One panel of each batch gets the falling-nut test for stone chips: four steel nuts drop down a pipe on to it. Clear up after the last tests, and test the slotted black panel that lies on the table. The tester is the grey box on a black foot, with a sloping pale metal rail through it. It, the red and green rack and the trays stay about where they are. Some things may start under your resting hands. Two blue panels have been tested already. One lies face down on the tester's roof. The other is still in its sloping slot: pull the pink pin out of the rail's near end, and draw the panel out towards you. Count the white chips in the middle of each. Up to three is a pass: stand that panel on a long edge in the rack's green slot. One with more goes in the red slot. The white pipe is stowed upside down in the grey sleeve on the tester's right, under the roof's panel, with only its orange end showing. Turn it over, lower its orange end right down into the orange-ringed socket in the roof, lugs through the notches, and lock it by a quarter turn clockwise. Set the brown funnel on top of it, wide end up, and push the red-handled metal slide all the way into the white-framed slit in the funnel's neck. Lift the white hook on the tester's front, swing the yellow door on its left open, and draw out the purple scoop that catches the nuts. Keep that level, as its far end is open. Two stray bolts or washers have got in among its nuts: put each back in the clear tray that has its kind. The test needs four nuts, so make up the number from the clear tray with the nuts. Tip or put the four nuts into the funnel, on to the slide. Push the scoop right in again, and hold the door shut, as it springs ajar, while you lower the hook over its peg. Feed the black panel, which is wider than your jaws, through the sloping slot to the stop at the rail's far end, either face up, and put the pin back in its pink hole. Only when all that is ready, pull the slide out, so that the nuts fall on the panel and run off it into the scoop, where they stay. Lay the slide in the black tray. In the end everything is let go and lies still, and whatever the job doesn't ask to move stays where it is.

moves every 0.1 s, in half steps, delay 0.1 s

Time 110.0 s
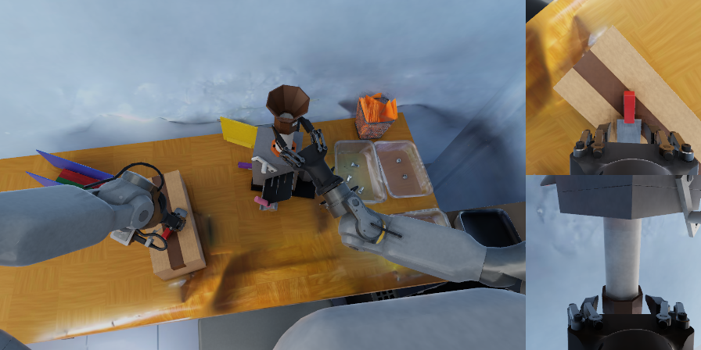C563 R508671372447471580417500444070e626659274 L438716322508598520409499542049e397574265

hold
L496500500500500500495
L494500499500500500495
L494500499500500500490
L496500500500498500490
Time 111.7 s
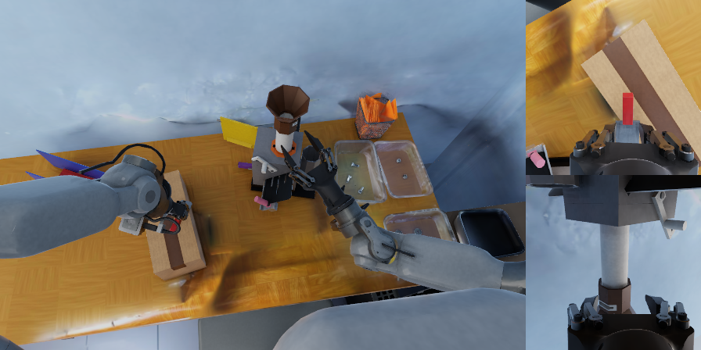C563 R512675358443474578419503442070e632655267 L445705325509598518402505521034e402568263

R442492388499478472500 L578440547497448492500
R447492401496480476500 L576442547497448492500
R462492428498486482500 L576440547497448492500
R473488447501490488500 L576440549497446490500
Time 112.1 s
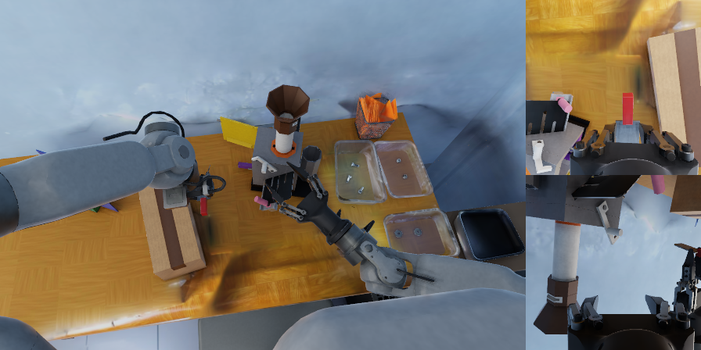C563 R502677337429489570429517431070e637649260 L462694332508598516403511481034e414562268

R486494475501494494500 L578440551497446490500e534500523
R495494491 L578440549497446492500e524510526
R500496500 L575448541495452489500
R500496500 L567454536497458490500
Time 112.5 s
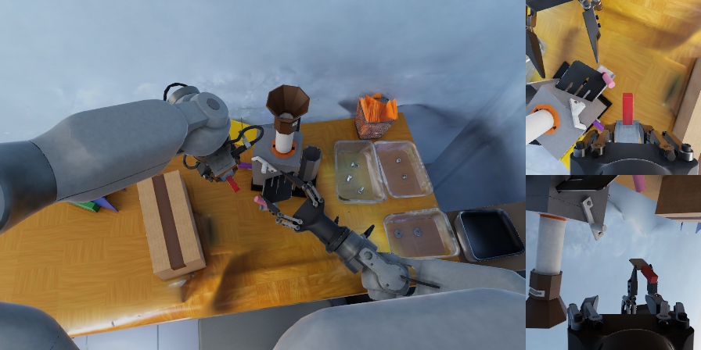C563 R499676332427492567432519429070e638647259 L478682341509598516419516444034e422561272

L543468530499468494500
L532476521498480496500e496522522
L515490511498490498500e482524516
L508496505
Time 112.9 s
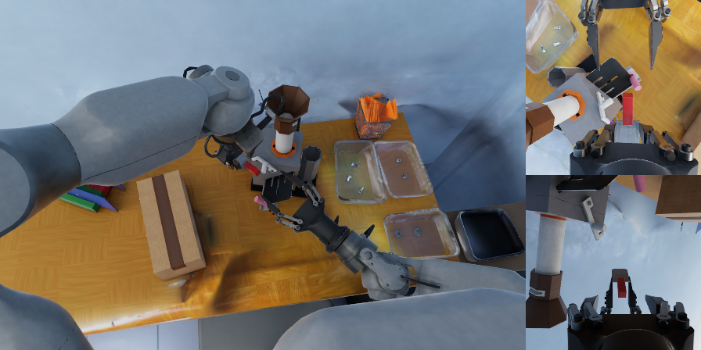C563 R499676332427492567432519429070e638647259 L486676346509598516433518428034e426562276

hold
hold
hold
R489500513500500500461
R478502524498500500461
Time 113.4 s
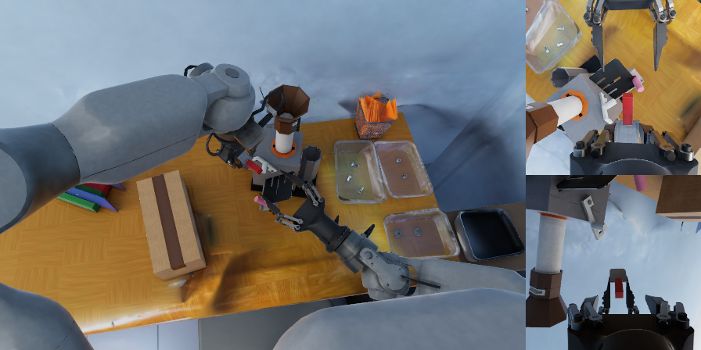C563 R499676332427492567433519429065e638647260 L487676346510598516433518428034e425563276

R467496533500500500471
R463492535502500502490
R465490531
R470494525
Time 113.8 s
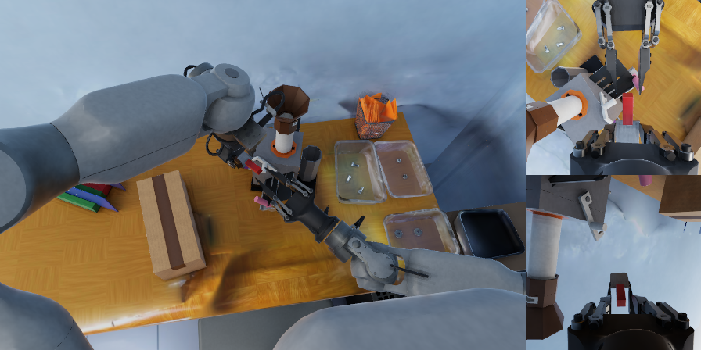C563 R493676338427492568432519429032e634652264 L487676346510598516433518428034e425564276

R483494514
R493496505
hold
hold
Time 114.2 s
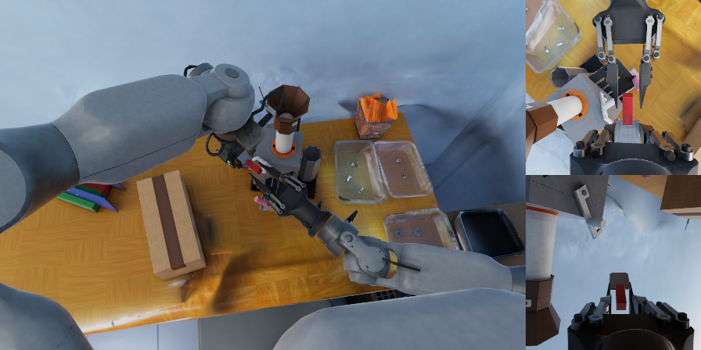C563 R490675340427492567432519429032e632654267 L487676346510598516433518428034e425564276

hold
R500500502500500500467
R500500502500500500467
R500500502500500500479
R500500500500500500487
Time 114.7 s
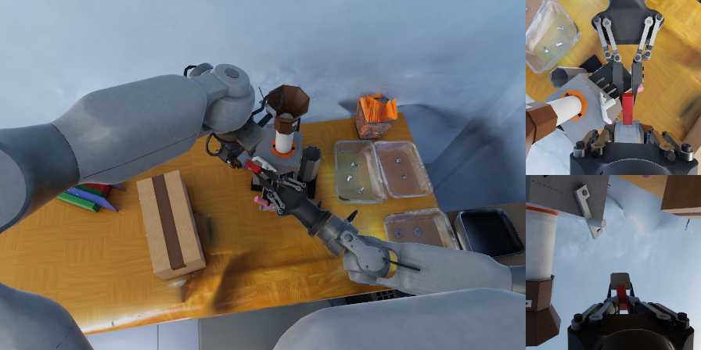C563 R490675341427492567432519429014e632654267 L486676346510598515433518428034e425564276

R500500500500500500487
R500500500500500500486
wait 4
L502500502500500500515
L502500502500500500515
L500500500500500500512
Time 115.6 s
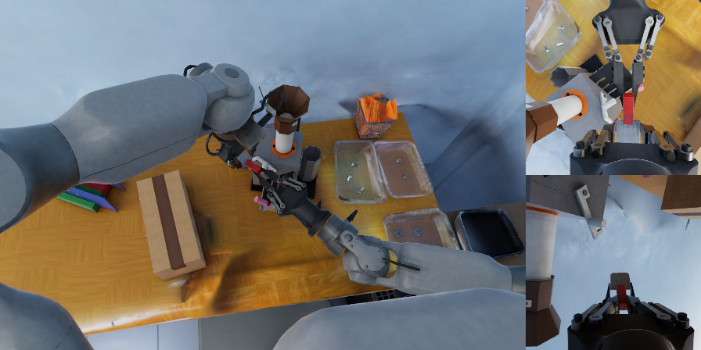C563 R490675341427492567432519429014e632654267 L487676346510598516433518428041e425564276

hold
hold
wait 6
R515502487 L496478496
R532502475 L495456493
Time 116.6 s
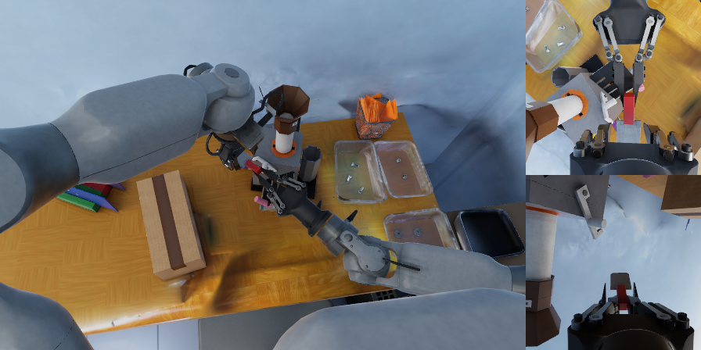C563 R491675340427491567432519429014e633653266 L486676346510598515433518428048e425564277

R561494488494488503490 L490486523492492495500
R584482508489476507490 L483534551483486492500e487566553
R617464543493472509490 L475584570477480492500e492606584
R628458554493468511490 L481602581475476488500
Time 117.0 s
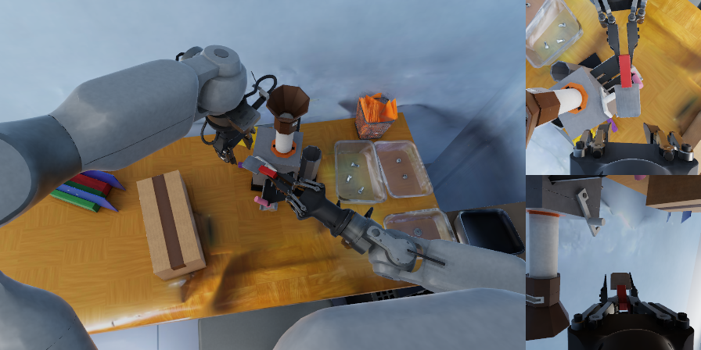C563 R501672337418491556443509418014e639643260 L484677351511599508438513423048e424570281

R632458566497468516490 L485612579477472488500
R630456570498464524490 L487616575481468488500
R623474584502466526490 L492622564483464486500e509636553
R616486593505470529490 L495626556485460485500e506642543
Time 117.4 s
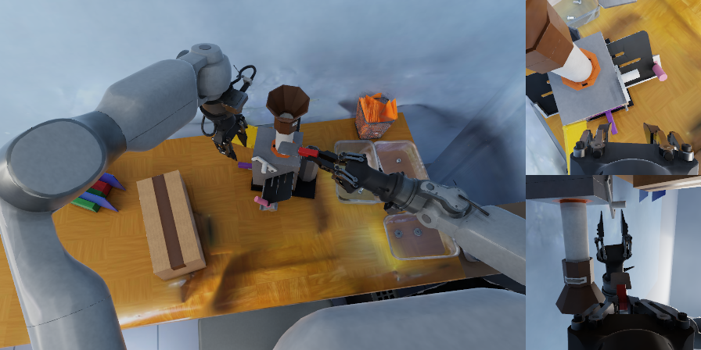C563 R524665346408481534466499406014e641638258 L482699365520598495455505411048e428593296

R592508595510480525490 L502616544489462485500
R564524590510490519490 L500600540491466489500
R511522557505494512490 L505570529495476491500
R477510536503500506490e463548527 L500552520496482496500
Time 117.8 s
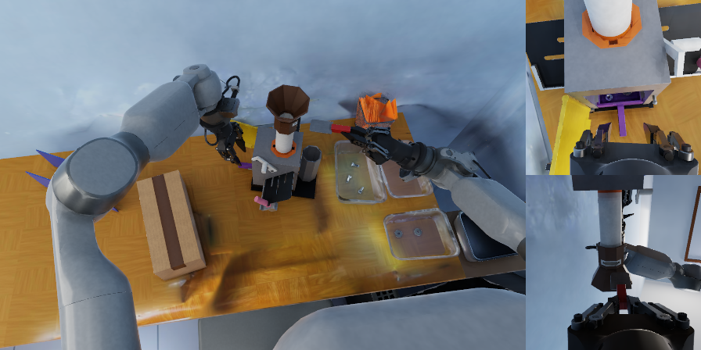C563 R540666361408465519480500402014e631651271 L482721373530595493478500403048e430616302

R475500512e483528508 L499524514498490498500e502536502
R493500505 L501508506e498520500
R502504502 L502498504
hold
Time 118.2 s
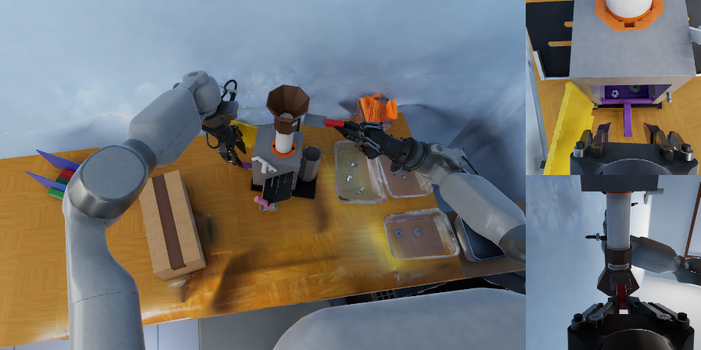C563 R537666364409463518480501402014e627656274 L482726375532595494483499401048e431622302

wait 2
R496502502
R492504501500498500490
R490504501
R488502503
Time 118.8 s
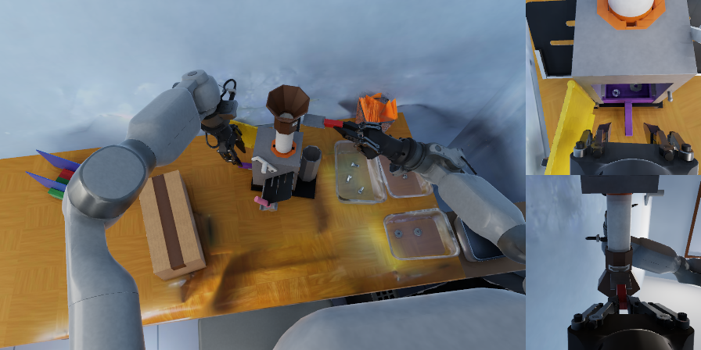C563 R536667364409463518480500402014e627657274 L482726376532595494483499401048e431622302

R488498503e492518497
R486498503e492522495
R488498501
R486500499
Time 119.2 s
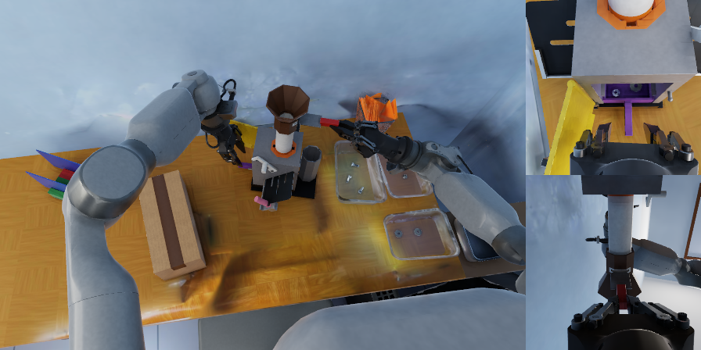C563 R534667365409463518480501402014e626659274 L482726376532595494483499401048e431622302

R486500499
R486498501
R486498501e492518497
R484498499e490520495
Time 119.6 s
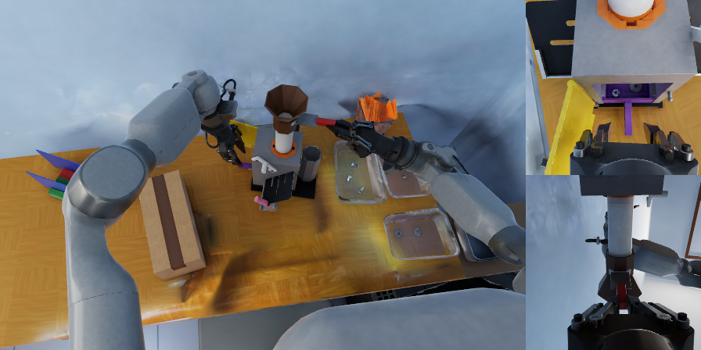C563 R532667366409463518480501402014e625660274 L482726376532595494484499401048e431622302

R486500499
R488502499
R488502499
R486502499
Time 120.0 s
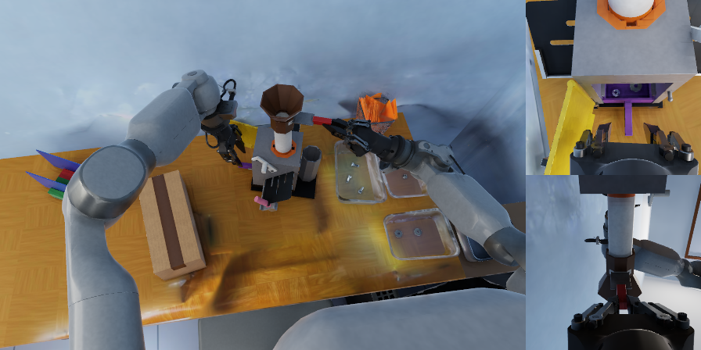C563 R530667366409463518480501402014e623663274 L482726376532595494484499401048e431622302

R484502499
R484502499e490518497
R484504499e488520497
R500500500
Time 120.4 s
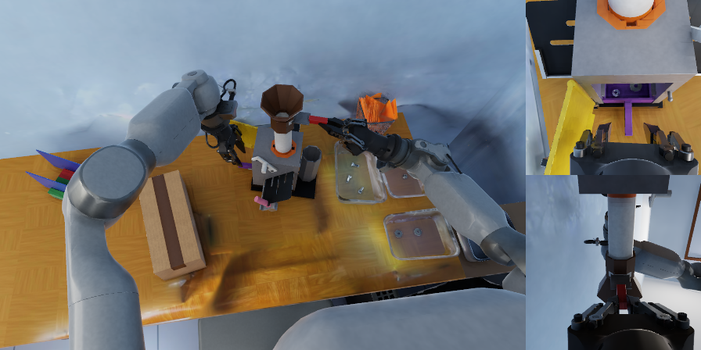C563 R528667367409463518480501402014e623664274 L482726376532595494484499401048e431622302

R500500500
hold
hold
hold
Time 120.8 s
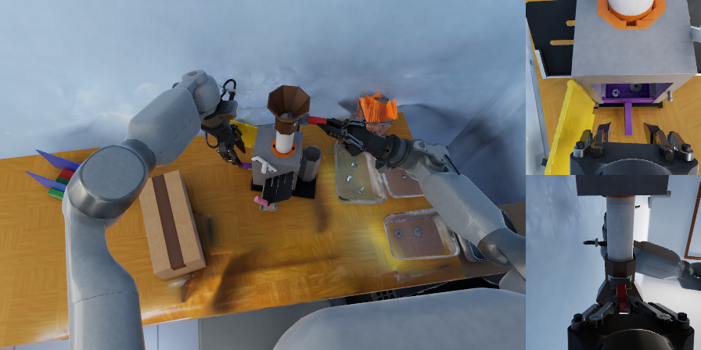C563 R528667366409463518481501402014e622665274 L482726376532595494484499401048e431622302

hold
R498498502500498498490
hold
R498498502502496498490
hold
R498498504500496498490e490512503
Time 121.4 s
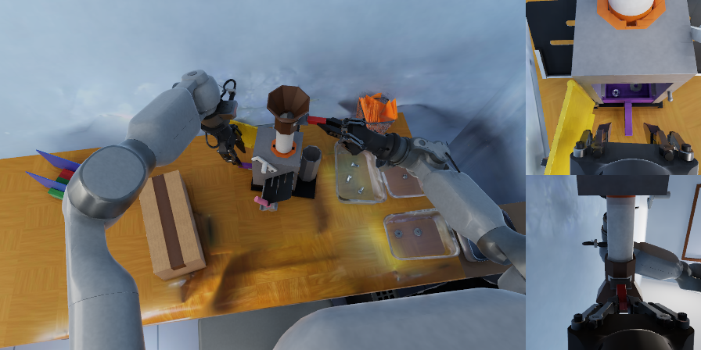C563 R527667367408464516482501402014e621665275 L482726376532595494484499401048e431622302

R494498501e490512501
R492498503
R488502501
R486500501
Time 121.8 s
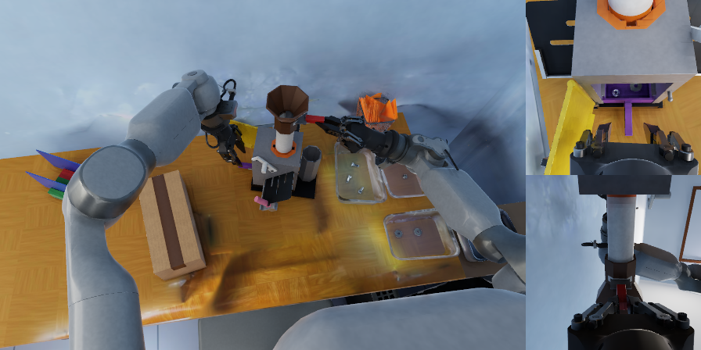C563 R526667367408465515484501401014e620667276 L482726376532595494484499401048e431622302

R486500501
R486500499
R488500499
R488498499
